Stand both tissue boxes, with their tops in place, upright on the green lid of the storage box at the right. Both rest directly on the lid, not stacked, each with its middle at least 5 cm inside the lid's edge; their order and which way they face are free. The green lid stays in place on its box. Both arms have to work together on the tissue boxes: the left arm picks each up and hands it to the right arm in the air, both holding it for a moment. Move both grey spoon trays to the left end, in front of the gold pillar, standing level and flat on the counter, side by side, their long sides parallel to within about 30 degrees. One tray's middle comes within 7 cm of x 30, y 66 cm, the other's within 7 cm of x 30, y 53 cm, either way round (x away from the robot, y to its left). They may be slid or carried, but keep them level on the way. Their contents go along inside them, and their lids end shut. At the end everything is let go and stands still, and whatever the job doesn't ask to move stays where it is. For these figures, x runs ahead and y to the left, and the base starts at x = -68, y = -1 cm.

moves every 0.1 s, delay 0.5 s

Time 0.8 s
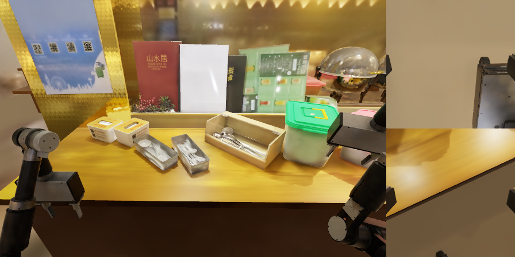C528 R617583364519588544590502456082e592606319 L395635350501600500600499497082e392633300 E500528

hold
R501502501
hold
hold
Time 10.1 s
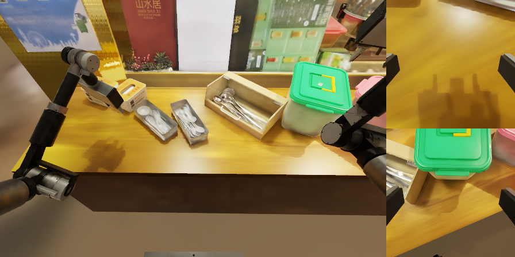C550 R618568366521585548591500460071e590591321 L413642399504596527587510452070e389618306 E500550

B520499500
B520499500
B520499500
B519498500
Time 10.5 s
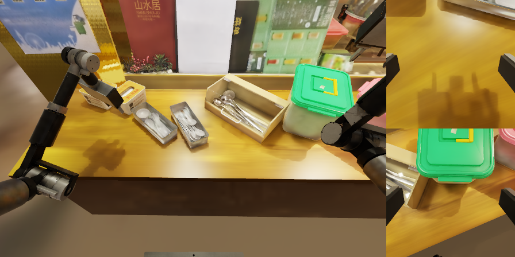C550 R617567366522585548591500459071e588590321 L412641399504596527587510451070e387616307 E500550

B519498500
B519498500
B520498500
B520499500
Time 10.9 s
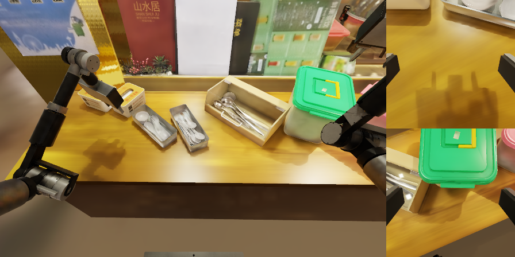C550 R621564364522585548591500459071e592587319 L416638398504596527587510451070e390614306 E500550

B520499500
B520499500
B520499500
B520498500
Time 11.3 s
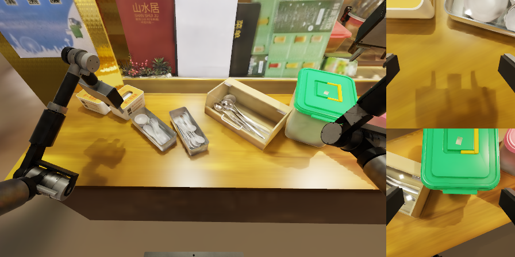C550 R618568368522585548591500459071e590592323 L413642400504596527587510452070e389618308 E500550

B519498500
B519498500
B519498500
B519499500
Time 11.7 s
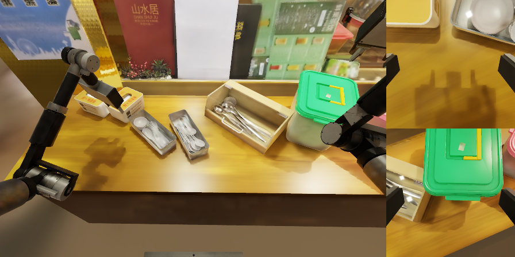C550 R618567367522585548591500459071e590591322 L413641400504596527587510452070e388617308 E500550

B520499500
B520499500
B520498500
B520498500
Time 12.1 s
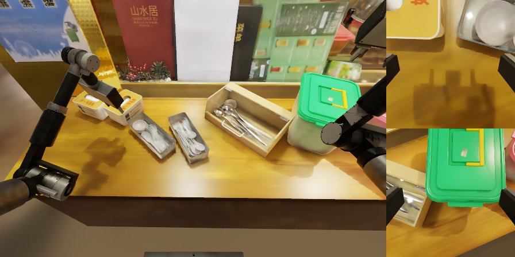C550 R618570366522585548591500459071e590594321 L413644399504596527587510452070e388620307 E500550

B520498500
B519498500
B519499500
B519499500
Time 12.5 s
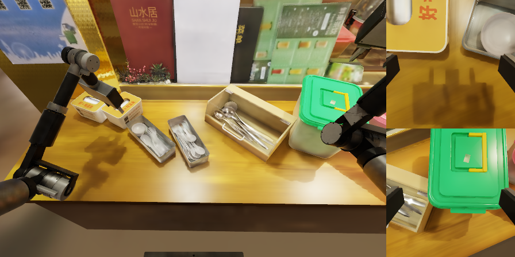C550 R618568364522585548591500458071e589592320 L413643400505596527586510451070e387618308 E500550

B520499500
B520499500
B520498500
B520498500
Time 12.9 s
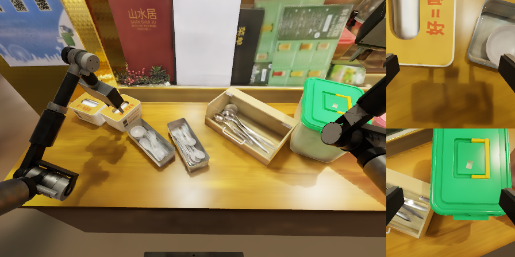C550 R620567368521585548592500460071e592590323 L414641400504596527587510452070e390616308 E500550

B520498500
B519498500
B514499500
B509499500
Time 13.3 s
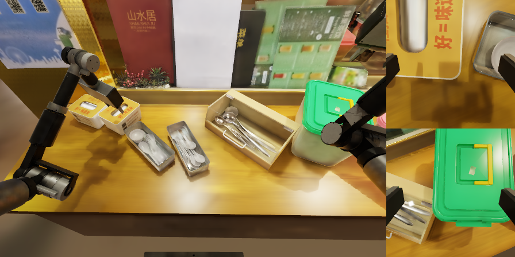C550 R615566362521585548591500460071e587589317 L410640394504596527587510452070e386615302 E500550

B505499500
hold
hold
hold
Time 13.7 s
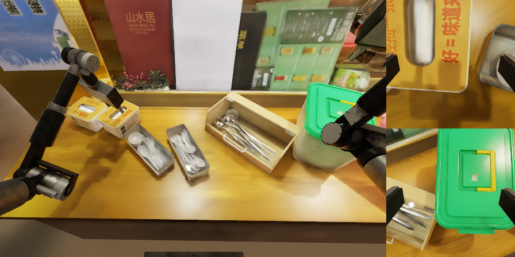C550 R618568368522585548591500459071e590592322 L413642401504596527587510452070e388618308 E500550

hold
L500505501
L501510502
L501512502500501500500
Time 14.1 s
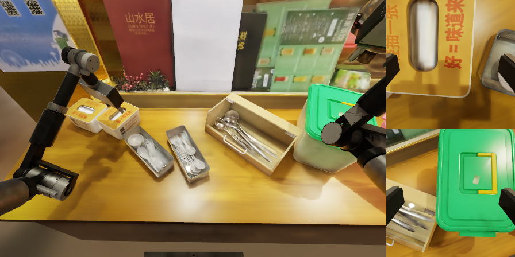C550 R621570365521585548592500460071e593593320 L416644396504596527587510452070e392620304 E500550

L501513502
L501513502
L501512502
L501512502
L501513502500501500500
L501513502
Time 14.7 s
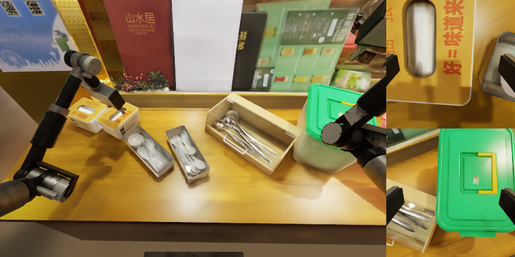C550 R621570365521585548592500460071e593593320 L417648398505596528587510451070e392621303 E500550

L501512502
L501512501
L501513500
L500513500
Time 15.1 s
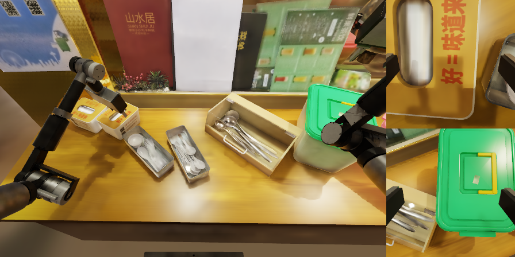C550 R621570365521585548592500460071e593593320 L417653399505596528587510451070e392622302 E500550

L499512500
L500509500
L500507499
L500504500
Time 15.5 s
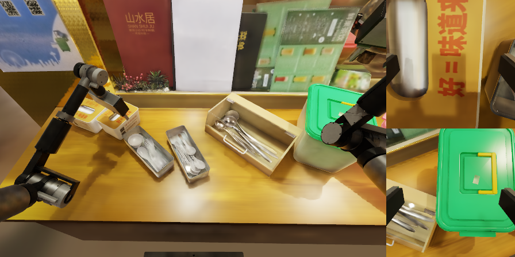C550 R621570365521585548592500460071e593593320 L417659400505596528586510451070e392623301 E500550

hold
L500499500500501501460
L499499500500501501460
L500499500500500500460
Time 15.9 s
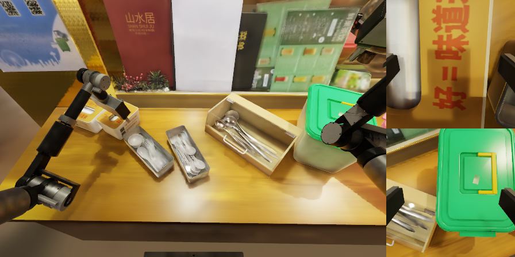C550 R621570365521585548592500460071e593593320 L417664400505596528586510451070e392625299 E500550

L500500500500500500460
L500500500500500500460
L500494500
L500489500
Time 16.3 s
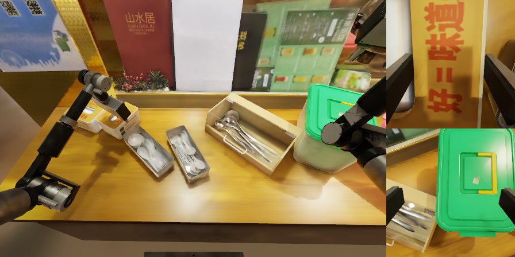C550 R621570365521585548592500460071e593593320 L417665400505596528586510450045e392625299 E500550

L500487500
L500487500
L500487501
L500487501
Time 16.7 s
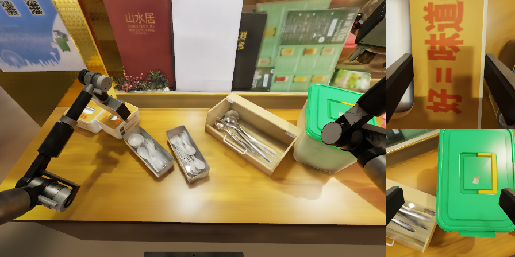C550 R621570365521585548592500460071e593593320 L417665400504596528586511450045e392625299 E500550

L500486501
L500486501
L500487501
L501487501
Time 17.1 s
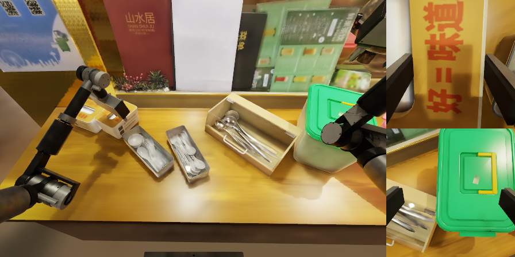C550 R621570365521585548592500460071e593593320 L417661399504596526586510450045e392624300 E500550

L500486501
L500486501
L500492501
L500497500
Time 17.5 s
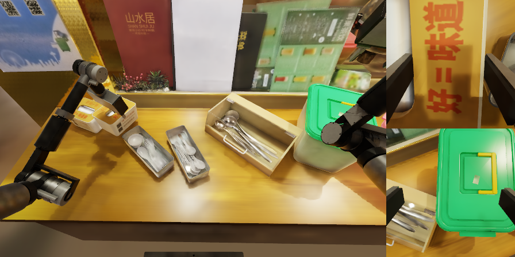C550 R621570365521585548592500460071e593593320 L417656399504596526586510450045e392622302 E500550

hold
hold
hold
L515494498501503499490e503499501
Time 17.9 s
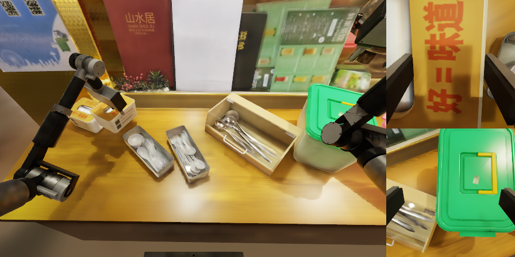C550 R621570365521585548592500460071e593593320 L416651399504596526586510450045e392620304 E500550

L555479489501511497490e513495506
L600460472501522495490e525488512
L630446448502531495490e534483516
L639442421502537496490e541480516
L628445398501540499490e545477515
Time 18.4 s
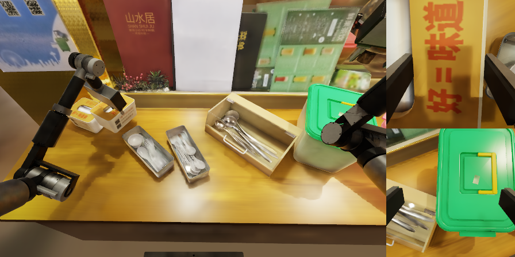C550 R621570365521585548592500460071e593593320 L417650399504596527586510450045e393619304 E500550

L601453388502540502490e544475512
L571465393503536505490e539477509
L542477414503528505490e531481506
L520487448502517503490e518488503
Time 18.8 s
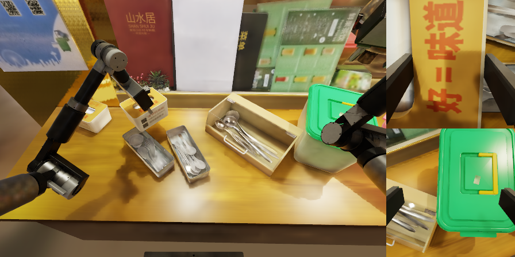C550 R621570365521585548592500460071e593593320 L462632381521595523562505422045e403615309 E500550

L507495482501506501490e507495501
L502498498
hold
hold
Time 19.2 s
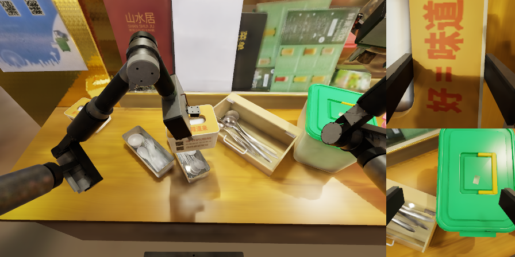C550 R621570365521585548592500460071e593593320 L502614336527596511511508401045e420606314 E500550

hold
R497500502500498499500e499502499
R488503507499493498500e496503498
R475507512498486497500e493505497
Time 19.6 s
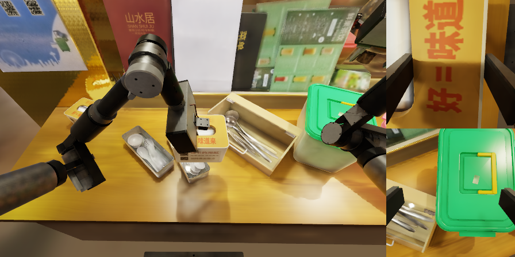C550 R621570365521585548592500460071e593594320 L505613327526596509501509400045e424603314 E500550

R462511516497479496500e490507496
R451515518495473496500e487508495
R440519517494469496500e485508494
R430522514495465497500e483510493
R424525509495462498500e481511492
R419527501494461499500e481511491
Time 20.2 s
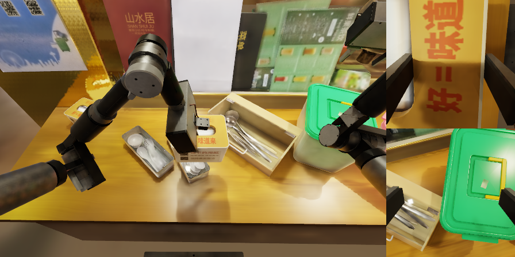C550 R613572368517585550597496474070e591595319 L505612327526596509501509400045e424603314 E500550

R417528492494460501500e480511490
R417527484495460502500e480511489
R419525476495461504500e481510489
R425522470495463506500e482509489
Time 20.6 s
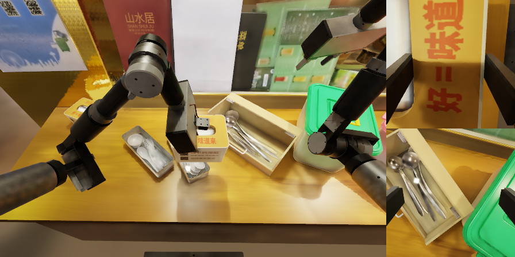C550 R586580375496588547596490525070e585599316 L505612327526596509501509400045e424603314 E500550

R434518467495467507500e483508490
R442513465495471507500e484506490
R452509467496475507500e487505491
R463507472497480507500e490505493
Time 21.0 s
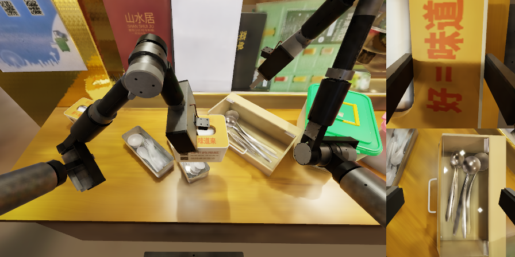C550 R549592371470591530563495577070e577604312 L505612327525596509501509400045e424603314 E500550

R475504480497486505500e492503495
R486502488498492503500e495501497
R495500495e498500499
hold
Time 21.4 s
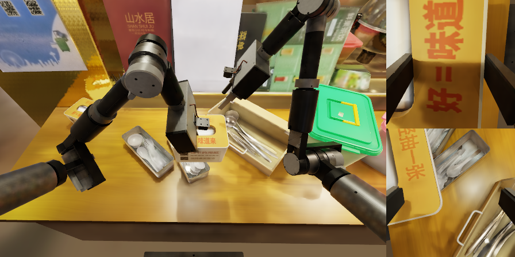C550 R522599356452588504519506598070e570608308 L505612327525596509501509400045e424603314 E500550

hold
hold
hold
L502495500
